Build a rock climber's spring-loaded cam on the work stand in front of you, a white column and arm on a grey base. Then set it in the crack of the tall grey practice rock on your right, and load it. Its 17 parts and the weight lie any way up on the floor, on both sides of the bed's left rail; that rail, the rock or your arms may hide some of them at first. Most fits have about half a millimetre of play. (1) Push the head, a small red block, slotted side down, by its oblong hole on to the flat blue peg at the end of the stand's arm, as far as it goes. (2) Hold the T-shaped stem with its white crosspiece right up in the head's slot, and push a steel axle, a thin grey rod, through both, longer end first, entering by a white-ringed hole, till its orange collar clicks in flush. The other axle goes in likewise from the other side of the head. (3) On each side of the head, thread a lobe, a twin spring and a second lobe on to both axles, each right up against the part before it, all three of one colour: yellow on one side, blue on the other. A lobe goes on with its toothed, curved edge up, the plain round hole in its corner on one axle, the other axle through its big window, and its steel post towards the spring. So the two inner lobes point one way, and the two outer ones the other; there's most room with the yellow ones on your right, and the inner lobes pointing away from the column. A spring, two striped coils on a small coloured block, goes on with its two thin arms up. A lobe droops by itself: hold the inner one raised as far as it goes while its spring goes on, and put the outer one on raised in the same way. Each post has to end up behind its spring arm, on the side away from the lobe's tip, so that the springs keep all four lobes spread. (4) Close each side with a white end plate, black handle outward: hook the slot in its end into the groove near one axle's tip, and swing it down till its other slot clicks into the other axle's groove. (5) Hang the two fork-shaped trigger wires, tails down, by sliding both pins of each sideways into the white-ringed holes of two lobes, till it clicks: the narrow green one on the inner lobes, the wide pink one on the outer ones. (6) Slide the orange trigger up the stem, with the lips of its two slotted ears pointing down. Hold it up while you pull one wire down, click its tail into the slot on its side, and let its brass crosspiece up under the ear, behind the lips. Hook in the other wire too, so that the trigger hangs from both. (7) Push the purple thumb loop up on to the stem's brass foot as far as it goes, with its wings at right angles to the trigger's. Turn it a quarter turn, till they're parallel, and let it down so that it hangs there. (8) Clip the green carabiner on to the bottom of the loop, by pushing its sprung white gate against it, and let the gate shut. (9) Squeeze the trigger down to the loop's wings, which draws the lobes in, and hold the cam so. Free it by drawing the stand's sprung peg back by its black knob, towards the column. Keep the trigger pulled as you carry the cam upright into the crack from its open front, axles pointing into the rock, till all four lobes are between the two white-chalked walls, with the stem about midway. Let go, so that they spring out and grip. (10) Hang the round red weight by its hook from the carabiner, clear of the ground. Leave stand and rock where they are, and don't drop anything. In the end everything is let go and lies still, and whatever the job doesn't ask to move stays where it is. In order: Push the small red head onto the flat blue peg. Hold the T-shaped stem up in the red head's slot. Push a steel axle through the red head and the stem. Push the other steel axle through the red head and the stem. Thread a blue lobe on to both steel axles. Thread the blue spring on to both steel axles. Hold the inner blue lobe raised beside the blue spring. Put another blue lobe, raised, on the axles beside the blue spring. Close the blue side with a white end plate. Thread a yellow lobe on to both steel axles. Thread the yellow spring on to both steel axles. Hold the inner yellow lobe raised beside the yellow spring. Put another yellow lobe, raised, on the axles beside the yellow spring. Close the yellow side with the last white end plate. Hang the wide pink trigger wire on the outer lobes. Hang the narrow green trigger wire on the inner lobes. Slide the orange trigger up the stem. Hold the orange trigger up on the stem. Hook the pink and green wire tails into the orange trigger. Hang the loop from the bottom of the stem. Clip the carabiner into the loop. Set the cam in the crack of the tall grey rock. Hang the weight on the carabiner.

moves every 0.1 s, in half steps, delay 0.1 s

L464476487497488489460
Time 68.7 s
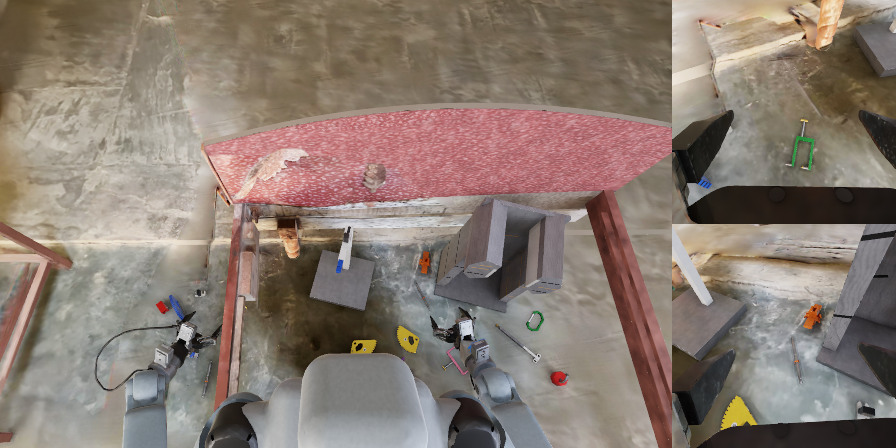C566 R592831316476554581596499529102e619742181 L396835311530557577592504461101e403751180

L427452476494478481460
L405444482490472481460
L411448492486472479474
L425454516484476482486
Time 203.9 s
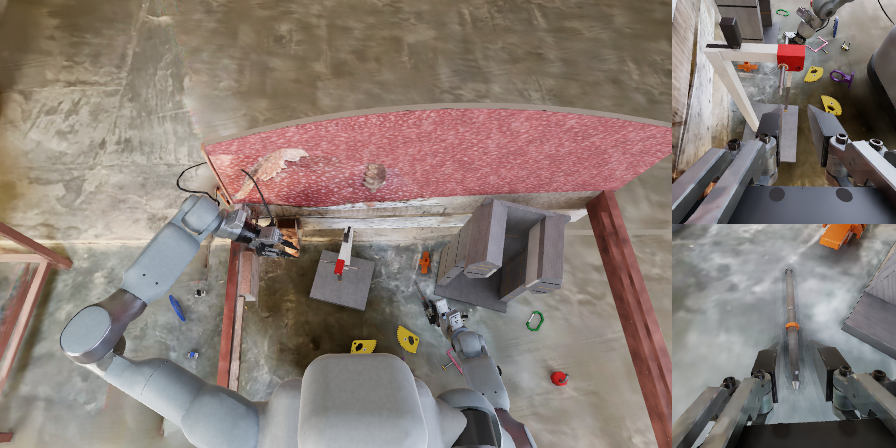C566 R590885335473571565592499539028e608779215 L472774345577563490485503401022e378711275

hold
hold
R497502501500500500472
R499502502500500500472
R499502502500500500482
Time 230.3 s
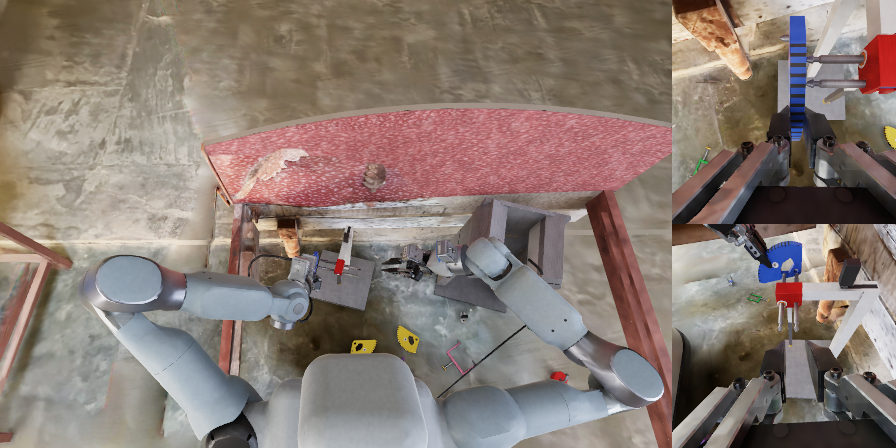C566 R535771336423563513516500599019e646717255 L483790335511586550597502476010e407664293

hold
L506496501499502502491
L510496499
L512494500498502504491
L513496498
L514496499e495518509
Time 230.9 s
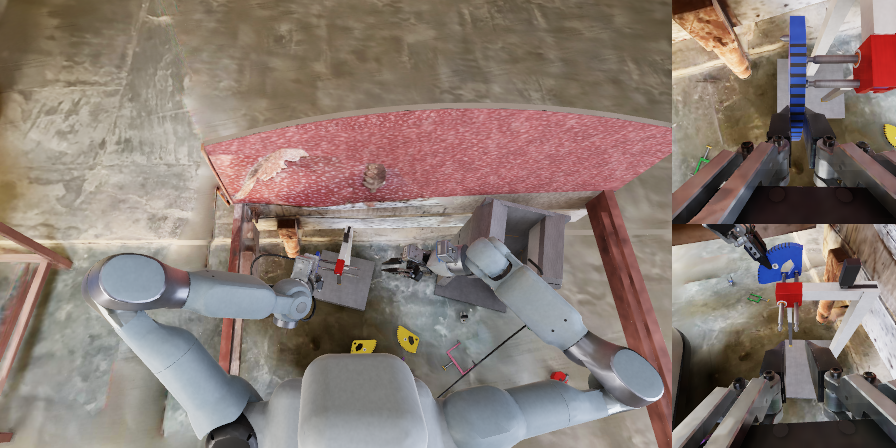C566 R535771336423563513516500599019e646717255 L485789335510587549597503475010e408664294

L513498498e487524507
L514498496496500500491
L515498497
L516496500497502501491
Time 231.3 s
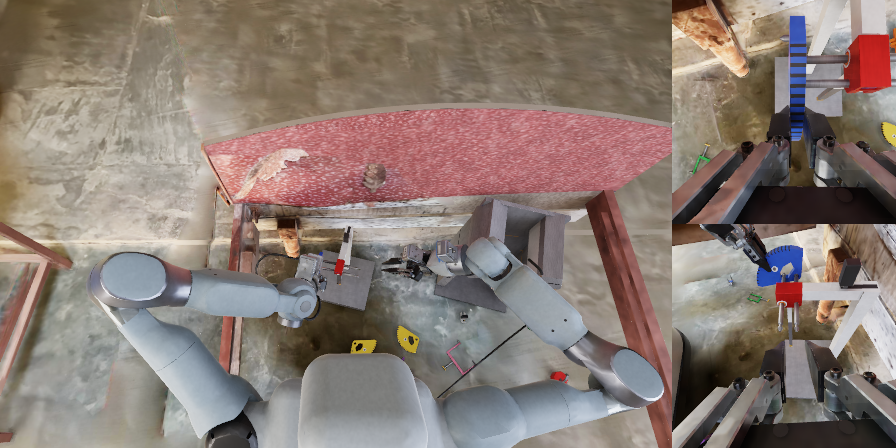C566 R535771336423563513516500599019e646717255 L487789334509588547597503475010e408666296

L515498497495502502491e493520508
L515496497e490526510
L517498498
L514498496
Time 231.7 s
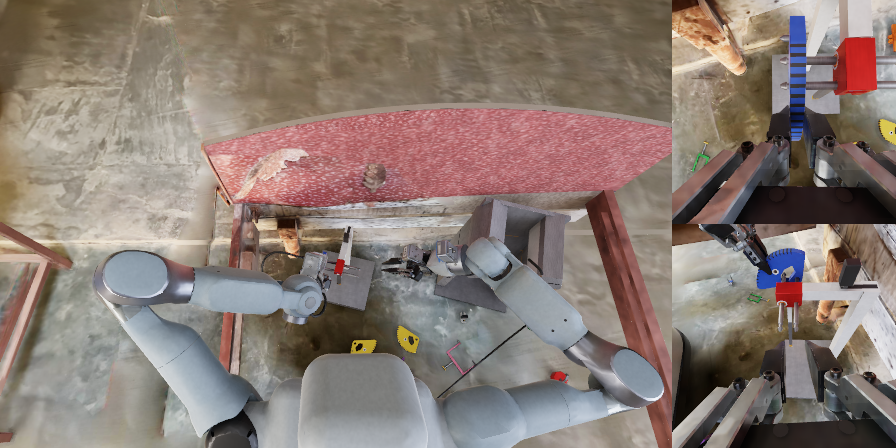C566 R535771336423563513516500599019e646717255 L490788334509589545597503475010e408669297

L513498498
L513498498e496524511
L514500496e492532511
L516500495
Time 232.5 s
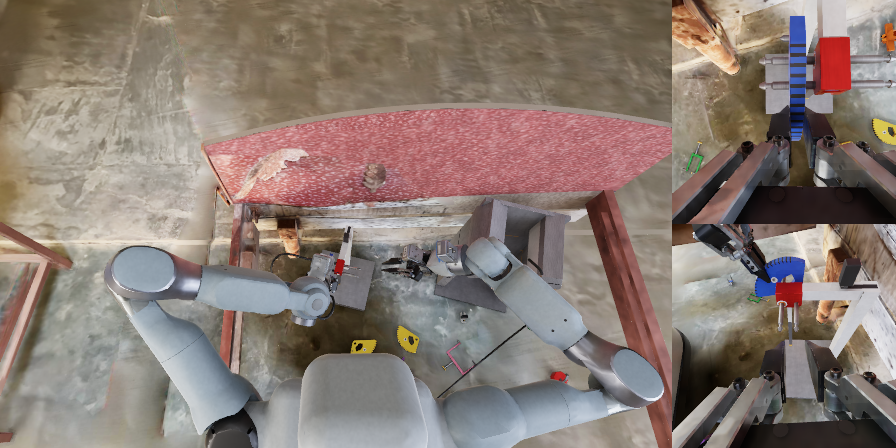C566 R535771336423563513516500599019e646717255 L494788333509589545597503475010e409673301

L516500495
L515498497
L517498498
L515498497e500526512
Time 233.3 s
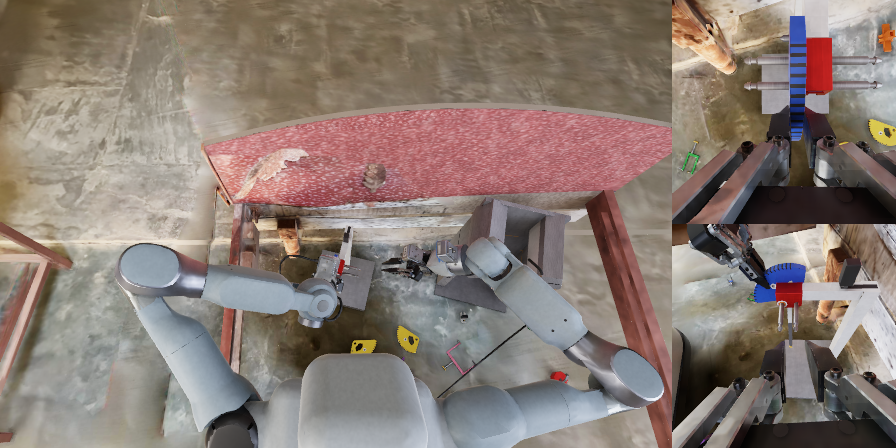C566 R535771336423563513516500599019e646717255 L498789332508589545597503475010e409680304

L505498498
L504498500
L504498500
L504498500
L505498498
L505498498
L500500500
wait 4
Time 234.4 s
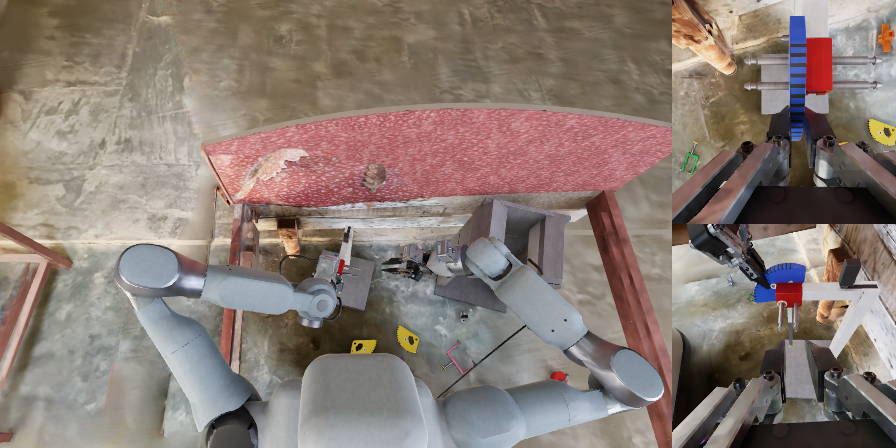C566 R535771336423563513516500599019e646717255 L498789332509589545597503475010e409681304

L501500498500500500526
L501500498500500500526
L498500499500500500522
L498500499500498500507e496510503
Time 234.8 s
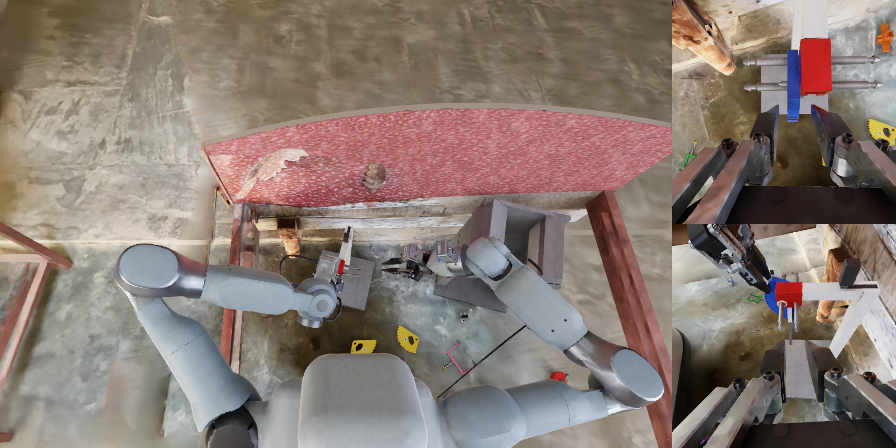C566 R535771336423563513516500599019e646717255 L498788332509589545597503475030e409681304

Le496510503
hold
hold
hold
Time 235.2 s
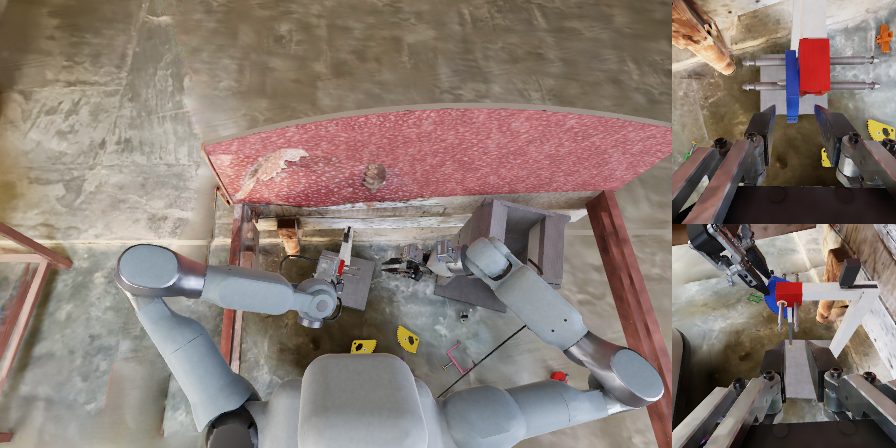C566 R535771336423563513516500599019e646717255 L498789332509589545597503475034e409682304

hold
hold
L498486492499500502528
L496472486499500502528
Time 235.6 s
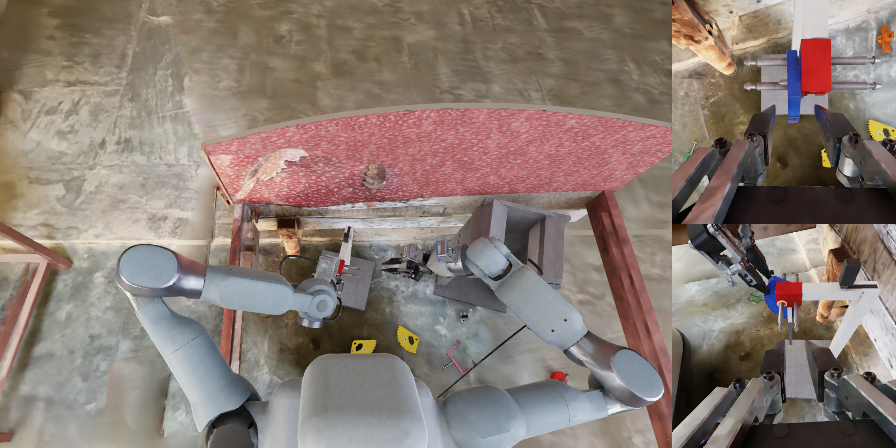C566 R535771336423563513516500599019e646717255 L498788332508589545597503476037e408682304

L497462485500502500520
L495462484500502500506e475504484
L491462488e471510482
L488466489501500498500
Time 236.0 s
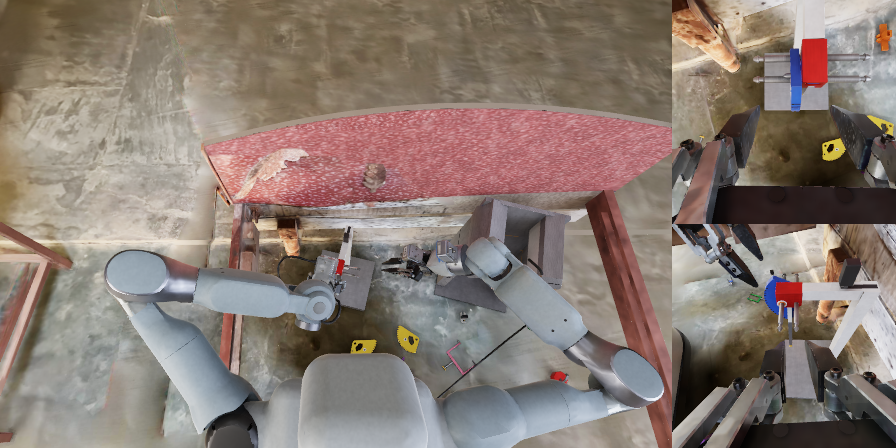C566 R535771336423563513516500599019e646717255 L496781329508589545597504475061e405680301

L464466503505496498500
L446466516508492498500
L458478514505494498500
L456484515503496499500
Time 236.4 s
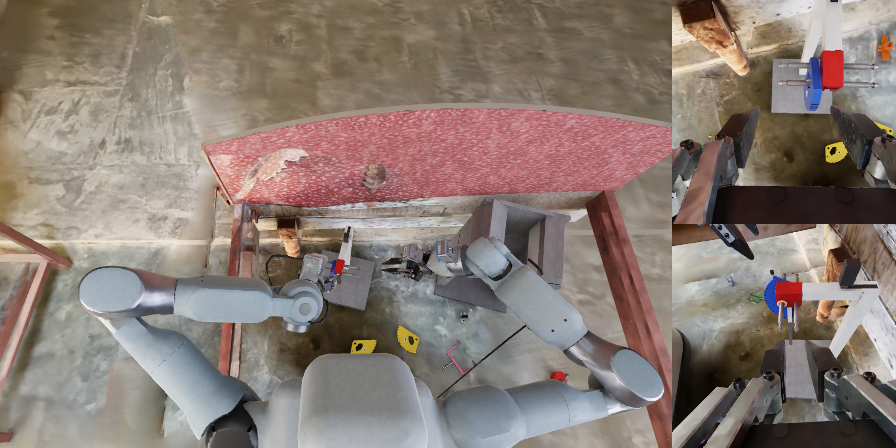C566 R535771336423563513516500599019e646717255 L490775330508588547598503478061e397680294

L443484521505494498500
L430480528508490498500e436526429
L457490513504496497500
L457490513504496497500
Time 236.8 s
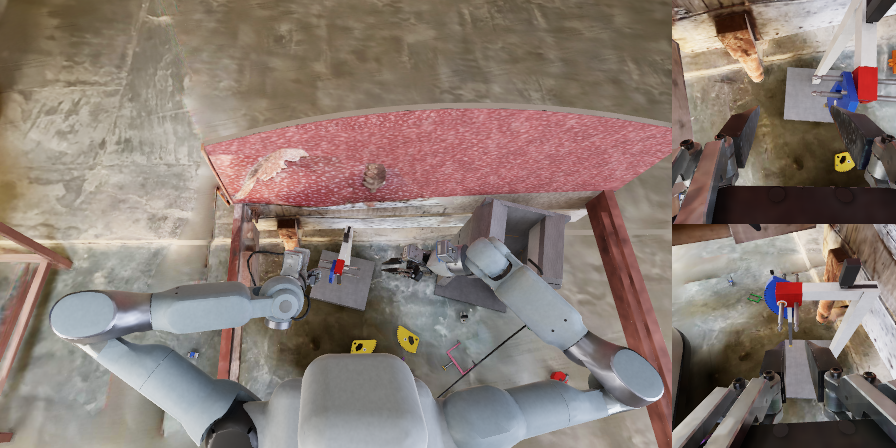C566 R535771336423563513516500599019e646717255 L478772334507586551599502483061e385684281

L445486518507494499500
L431484522507492499500
L457490513
L454492514505496498500
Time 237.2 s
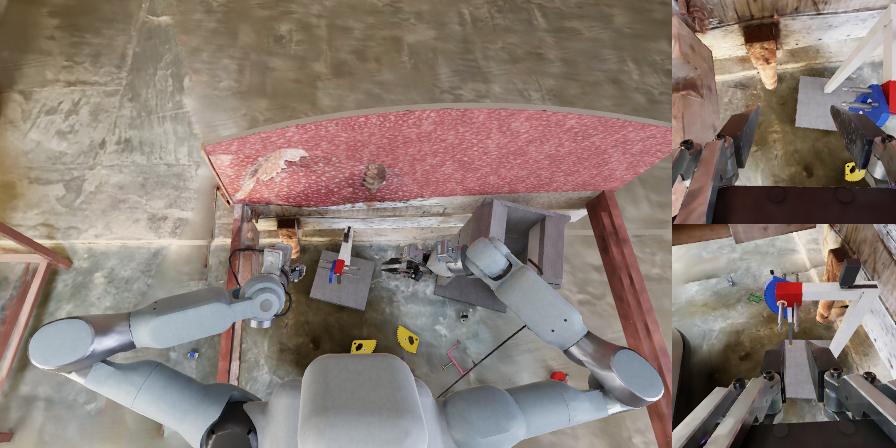C566 R535771336423563513516500599019e646717255 L468769338506583555599502487061e378689269

L441488520507494499500
L429490518505492498500
L457492513
L454494514505496498500
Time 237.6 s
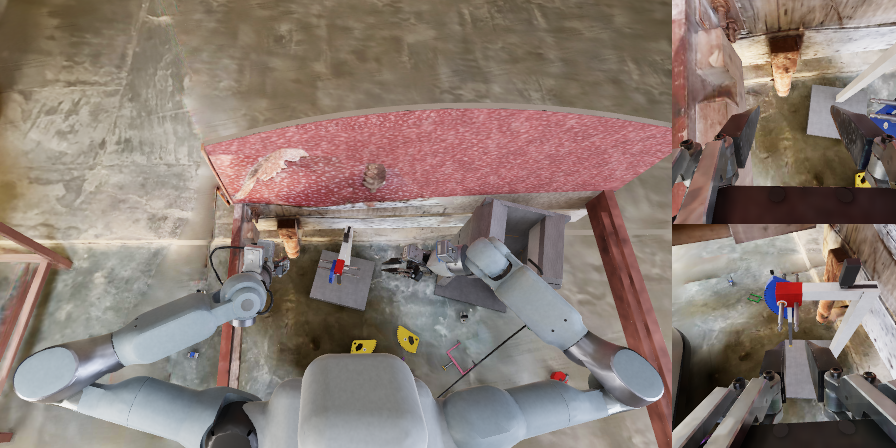C566 R535771336423563513516500599019e646717255 L457767341504581559600502491061e372695257

L440492518507496499500
L424494518507492499500
L452496513504494500500
L454500509505496498500
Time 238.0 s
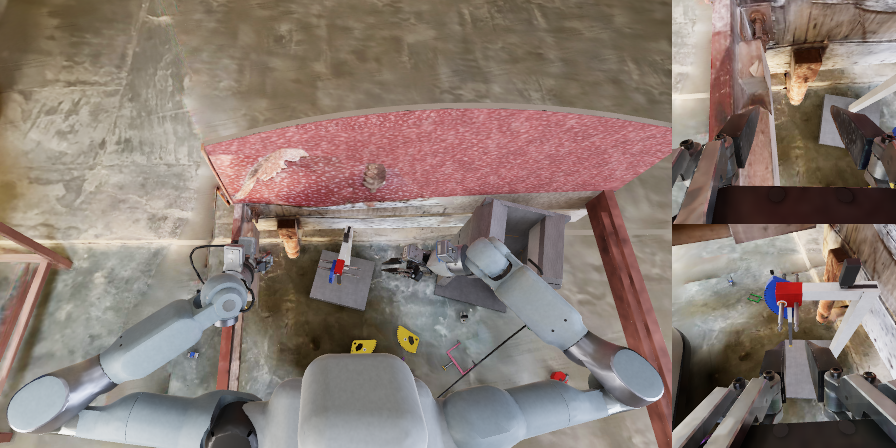C566 R535771336423563513516500599019e646717255 L447765344503578563600502493061e369702246

L440500513507496499500
L424502513505492498500
L452502508
L451506507505496498500
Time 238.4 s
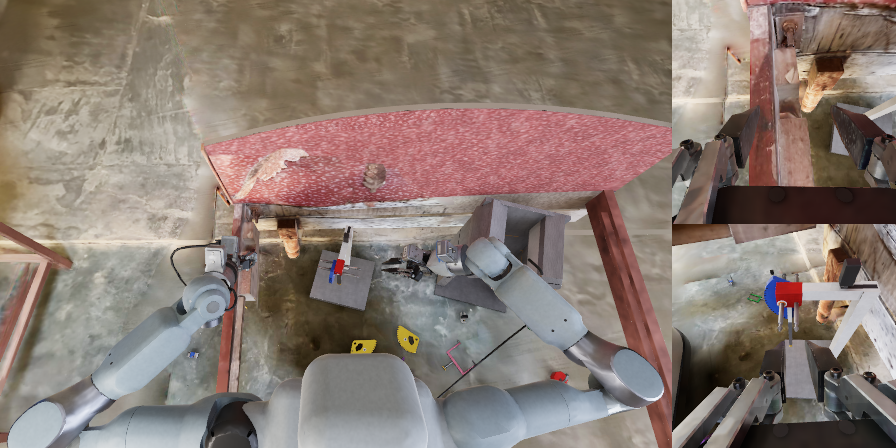C566 R535771336423563513516500599019e646717255 L436765346501575566600502497061e368709235

L438506509507496499500
L424514506505492498500
L451510505504496500500
L453518499503496499500
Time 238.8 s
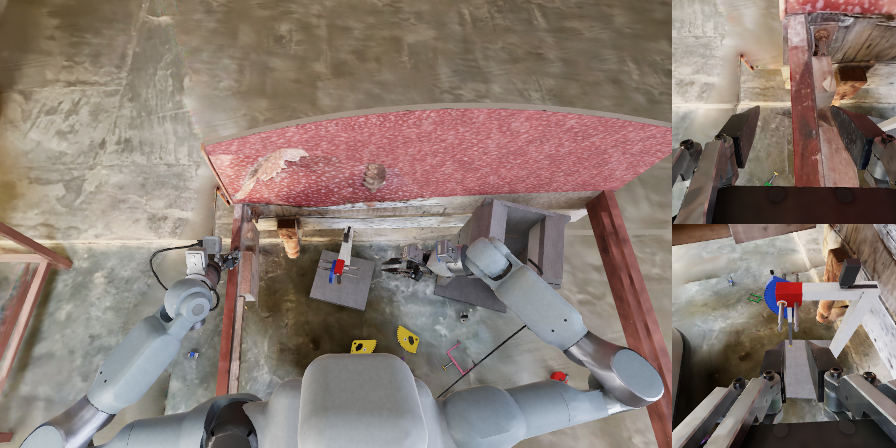C566 R535771336423563513516500599019e646717255 L423766349499571570600501500061e370716223

L442524498505496498500
L425530496505492498500
L455524496
L459528491503496499500e507486467
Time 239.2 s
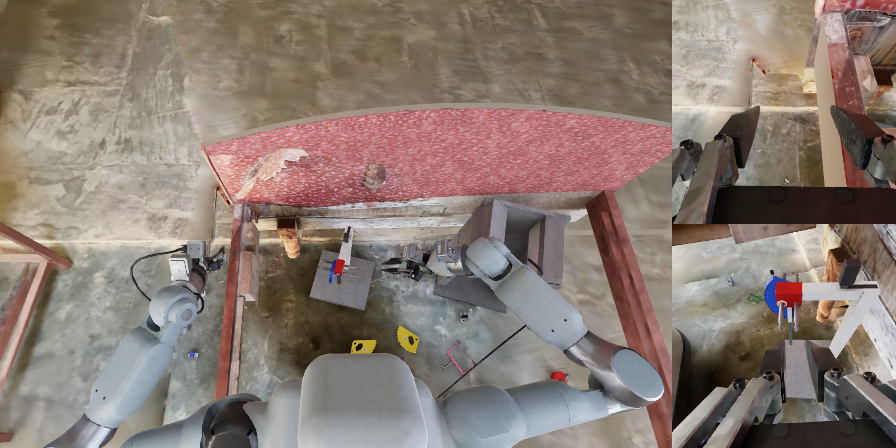C566 R535771336423563513516500599019e646717255 L412769349497568573600501503061e372721214

L450536487504498500500e510482456
L434550480504494500500
L458534489
L469540481
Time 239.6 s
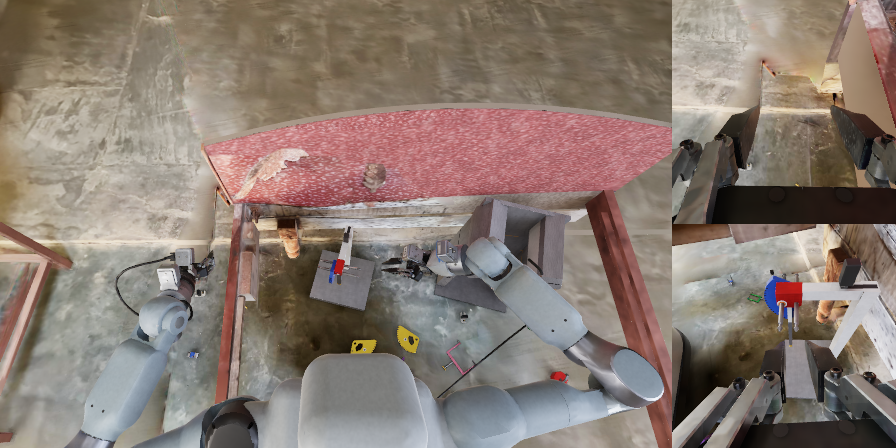C566 R535771336423563513516500599019e646717255 L402775347495565576600501506061e374719206

L468546476503500499500e510478469
L453562465e511472463
L469544474
L475544475500498500500
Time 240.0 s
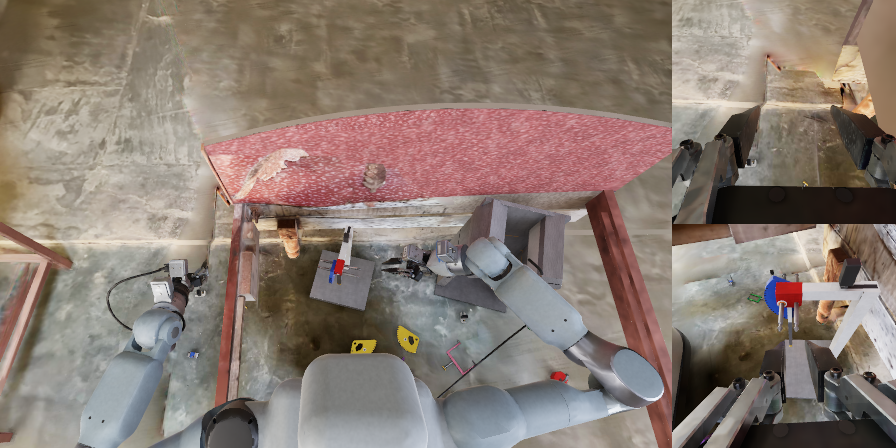C566 R535771336423563513516500599019e646717255 L396784343496564577600500506061e376717200

L480552469
L472572455
L482546470
L483546468
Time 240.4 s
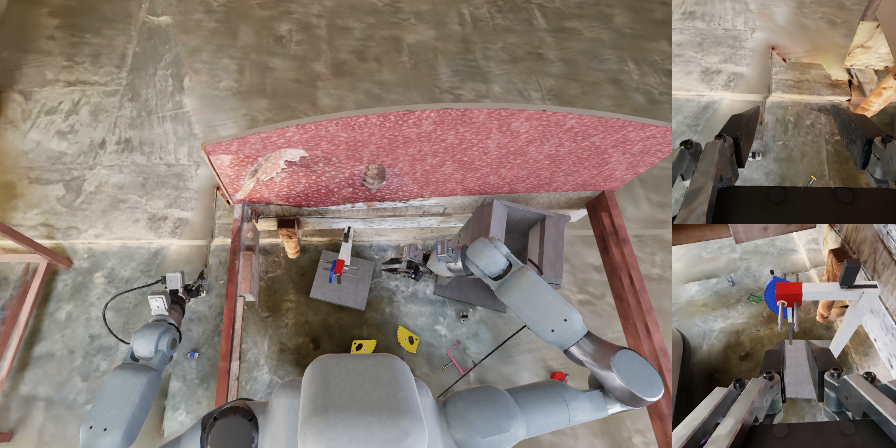C566 R535771336423563513516500599019e646717255 L392793337495563578600500506061e378715195

L485552465500502500500
L478568452
L484546466
L487546466498502499500
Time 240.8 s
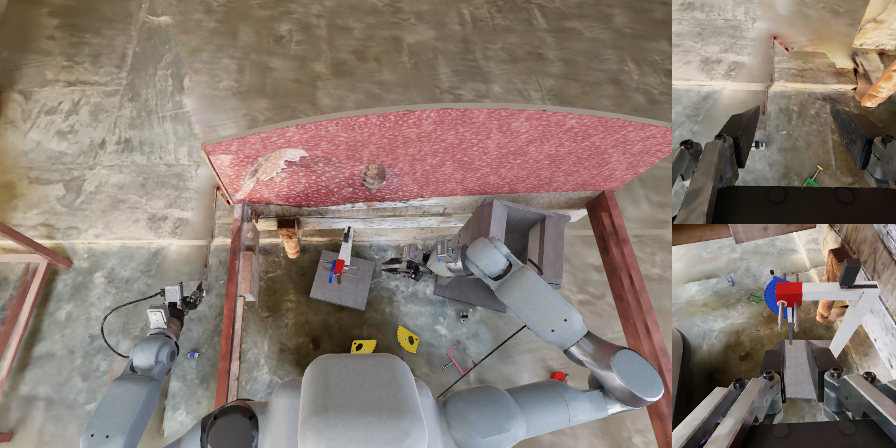C566 R535771336423563513516500599019e646717255 L389802331496563578600500505061e380714193

L489552462498504499500
L479570447496502500500
L486546467
L485546465496502498500
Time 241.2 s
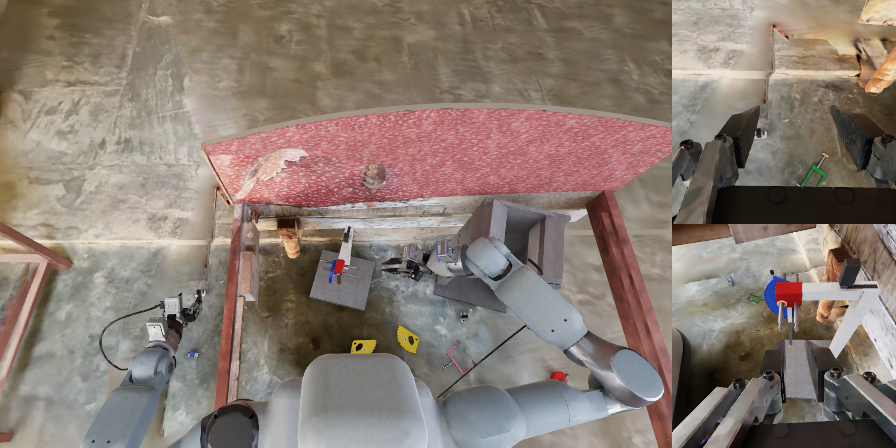C566 R535771336423563513516500599019e646717255 L386811324498563578600500503061e380713191

L484550462498506499500
L478566449
L483548464
L486546467497504501500
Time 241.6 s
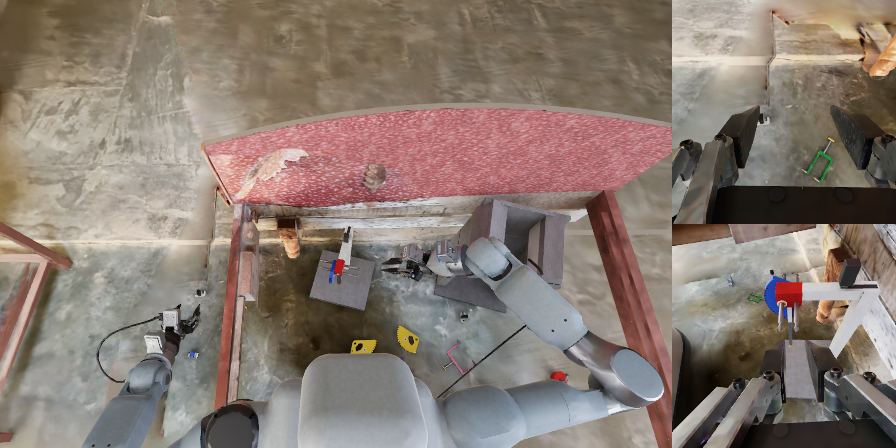C566 R535771336423563513516500599019e646717255 L384820317500563578600500501061e380713191

L482550465499506502500
L476566453495504502500
L483546468
L484542471497504501500
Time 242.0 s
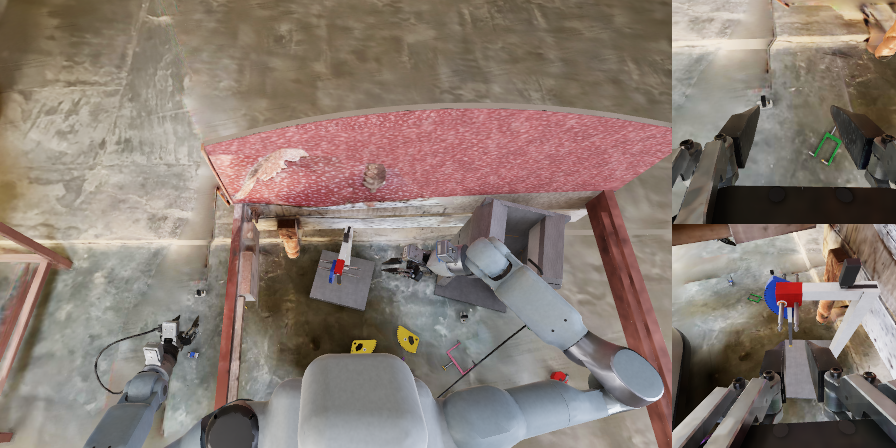C566 R535771336423563513516500599019e646717255 L380830310502564577600500498061e380714192

L481550467
L473566453496504503500e499524506
L480546469
L480542473497502501500
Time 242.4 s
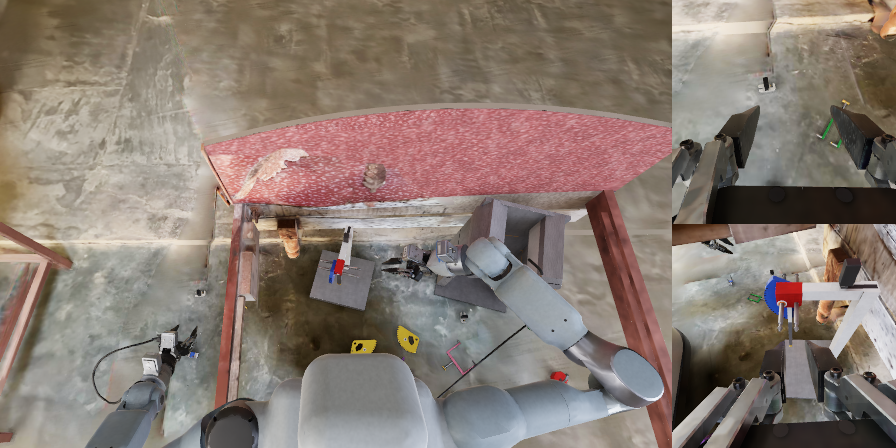C566 R535771336423563513516500599019e646717255 L378838304503565576600501495061e379716194

L479550468499504502500
L472564455495504504500
L480544469
L483542473497502501500
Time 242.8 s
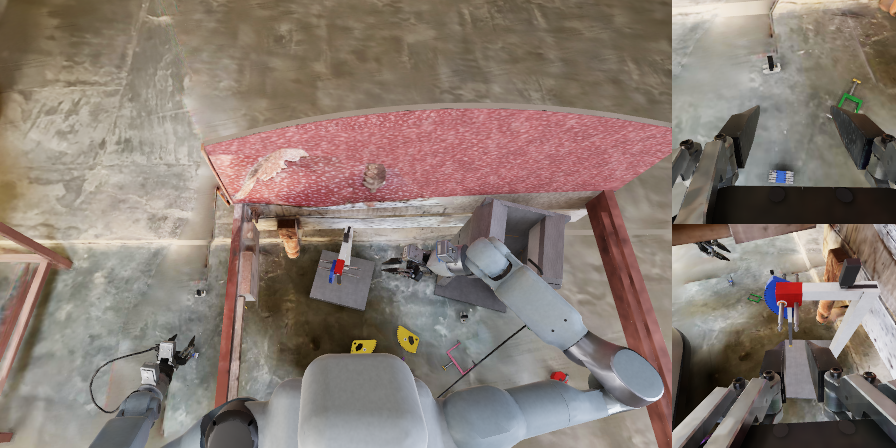C566 R535771336423563513516500599019e646717255 L373848297504566575600502493061e379721195

L483550468499504502500
L475564454496504503500
L482544470
L481542472496502503500
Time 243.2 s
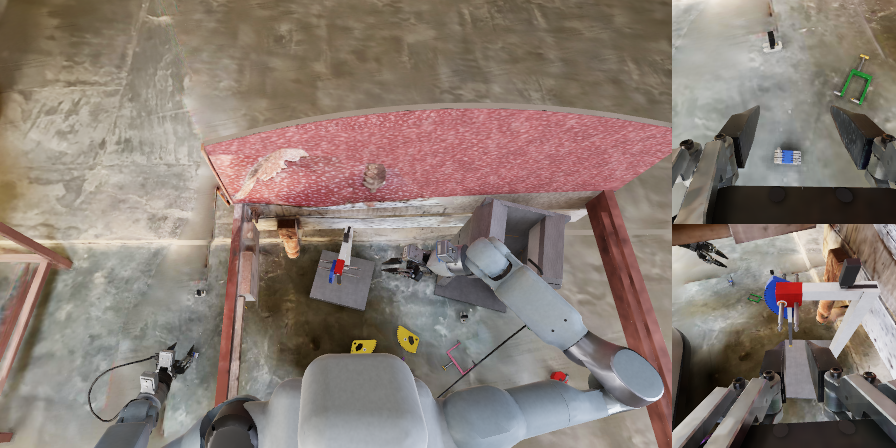C566 R535771336423563513516500599019e646717255 L371856292506566575599503490061e380726196

L485550465
L482560454496502500500
L487544466
L488532475497502501500
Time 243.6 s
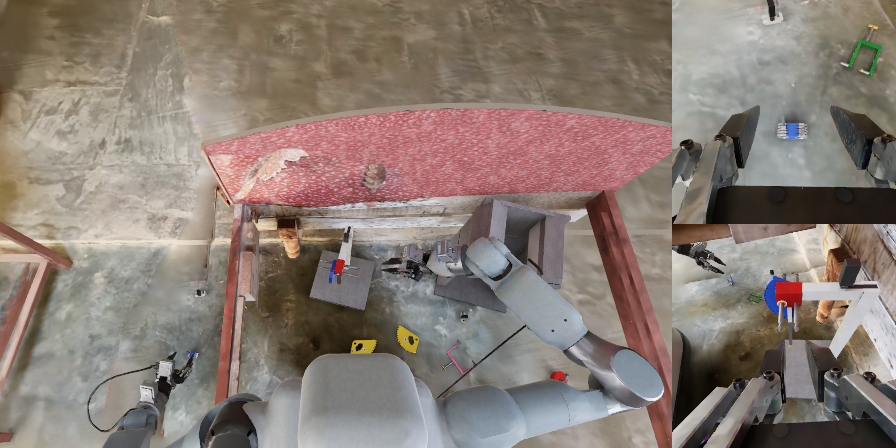C566 R535771336423563513516500599019e646717255 L368866284507568573599503488061e382734195

L495530477
L496530473496502500500
L495524479
L496518486e513520493
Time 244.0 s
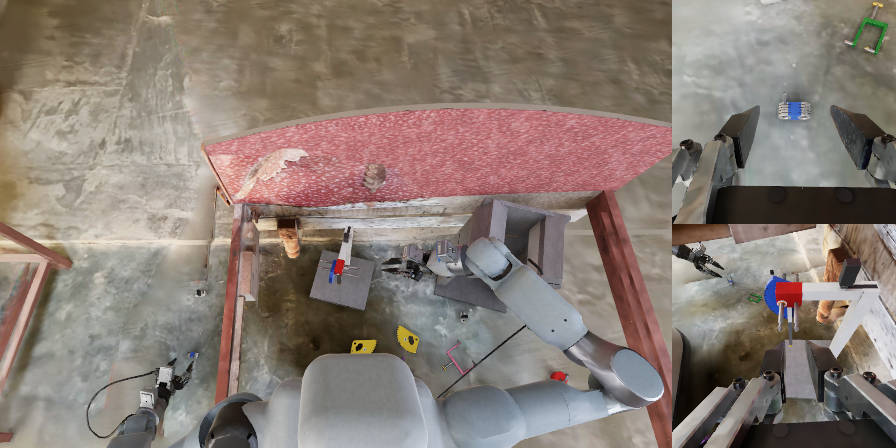C566 R535771336423563513516500599019e646717255 L367871280508569572599503487061e384738195

L499518486e514520492
L497514489
L496512491
L499512490498502499500
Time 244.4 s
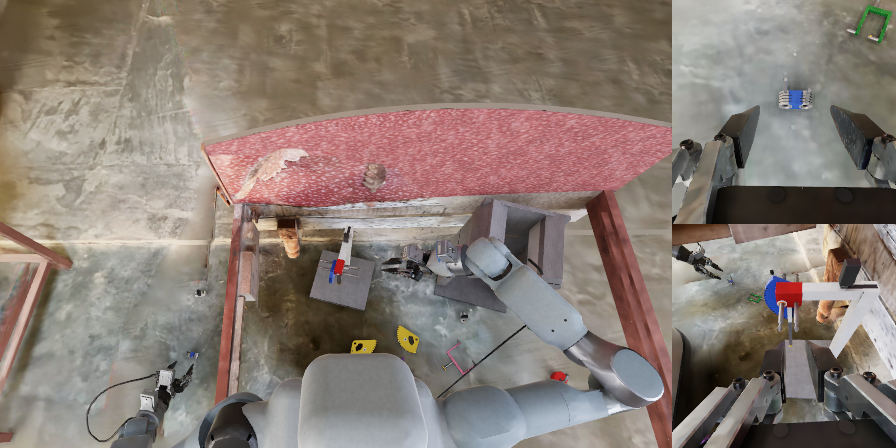C566 R535771336423563513516500599019e646717255 L366874278508569572599503487061e386741194

L500514488
L497508494
L500506496
L500504496
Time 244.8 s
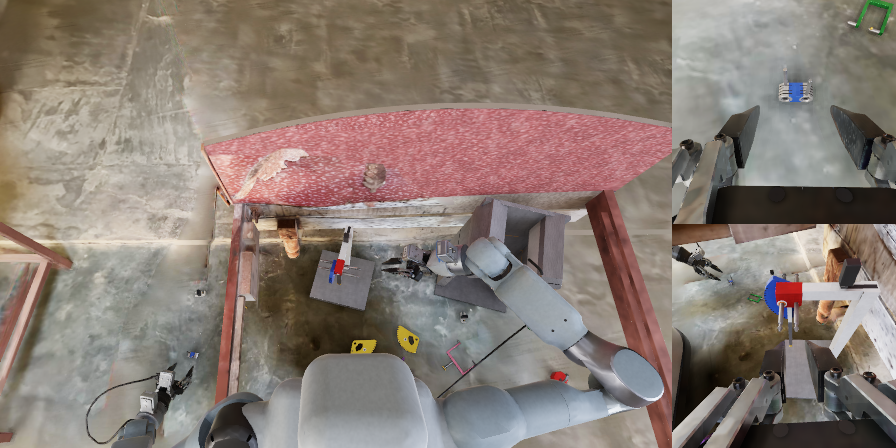C566 R535771336423563513516500599019e646717255 L366876276508570571599503486061e386742195

L501502498
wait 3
L506518515
L510532528
L510534533500502500500
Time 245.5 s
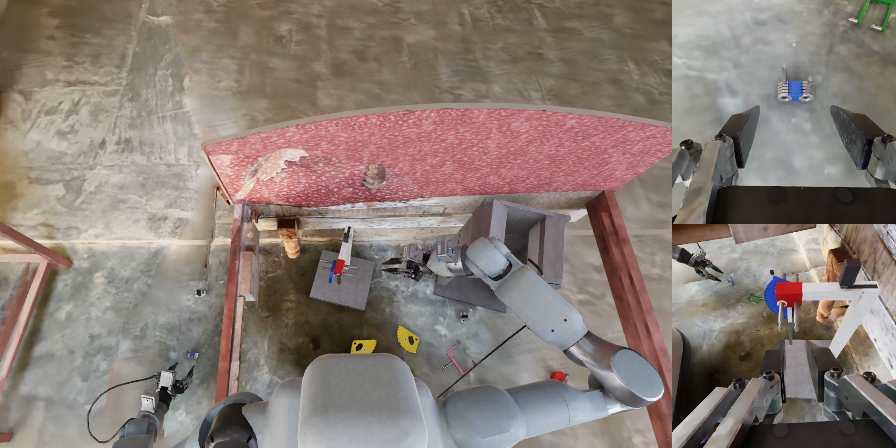C566 R535771336423563513516500599019e646717255 L366878277508570571599503486061e387744195

L503522520
L500518513
L502518513
L504518514
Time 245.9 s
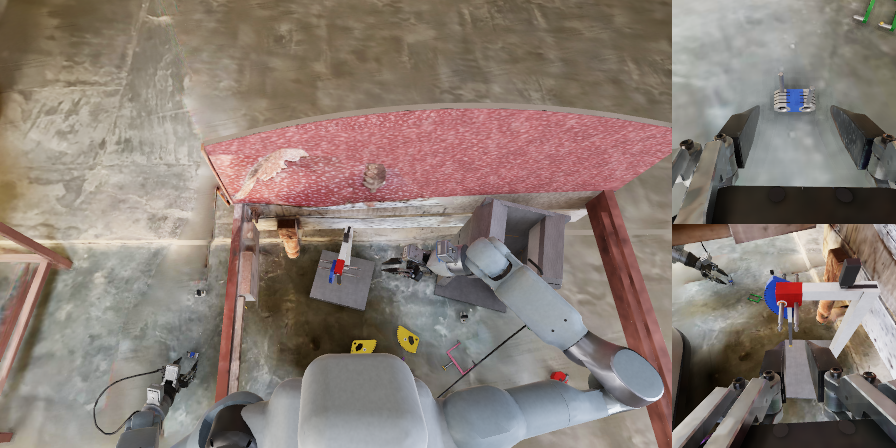C566 R535771336423563513516500599019e646717255 L368883282509570571599503485061e389750198

L502514513
L501512507
L501512507
L501512507
